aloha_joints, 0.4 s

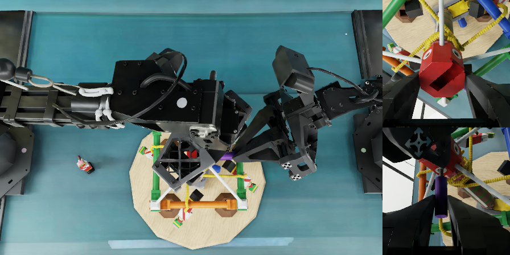R joints -4 -22 42 64 23 -38, -47 -69 245, -29 82 -50, 86 -1 -52, 12. L joints -6 26 -40 0 104 -143, -52 -6 258, 0 0 -100, 71 -70 0, 42. Camera -160 12 775, 28 -1 -96, 0 -100 1
[-0.108, 0.452, -0.696, 0.000, 1.812, -2.490, 0.60, -0.068, -0.381, 0.727, 1.120, 0.410, -0.656, 0.17]

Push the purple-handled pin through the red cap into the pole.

[-0.108, 0.452, -0.696, 0.000, 1.812, -2.490, 0.45, -0.064, -0.342, 0.694, 1.129, 0.400, -0.665, 0.00]
